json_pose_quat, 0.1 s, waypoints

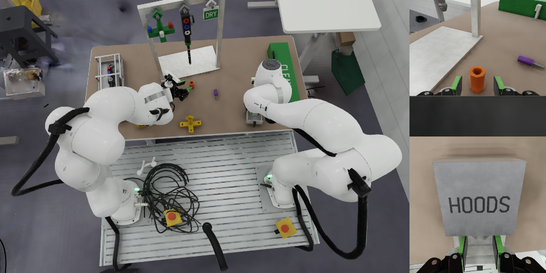R 320 -289 48, -9 1 -100, -16 -99 1, 38. L 504 47 53, 53 -72 -46, -81 -59 -1, 50. Camera -182 3 1127, 34 -2 -94, -9 -100 -1
{"right": {"position": [0.320, -0.289, 0.048], "rotation": [0.001, -0.996, 0.082, 0.045], "gripper": 0.038}, "left": {"position": [0.504, 0.047, 0.053], "rotation": [0.233, 0.761, -0.387, 0.465], "gripper": 0.050}}

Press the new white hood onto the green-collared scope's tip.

{"right": {"position": [0.317, -0.289, 0.037], "rotation": [0.002, -0.996, 0.081, 0.046]}, "left": {"position": [0.505, 0.047, 0.053], "rotation": [0.232, 0.762, -0.389, 0.463]}}
